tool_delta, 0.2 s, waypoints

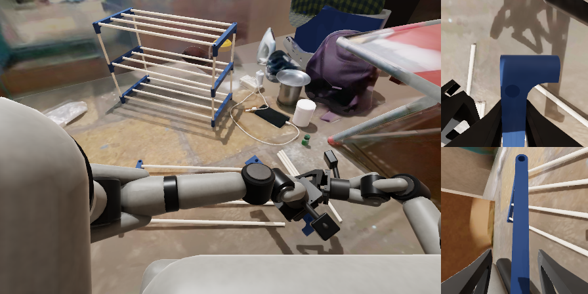R 218 527 361, -90 28 34, 36 92 17, 44. L 223 540 279, 43 90 4, -80 40 -45, 20. Base. Camera 747, 0 72 69, 100 -1 0

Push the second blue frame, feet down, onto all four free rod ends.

R497507519498499502501 L500500500500500500480 B500500500
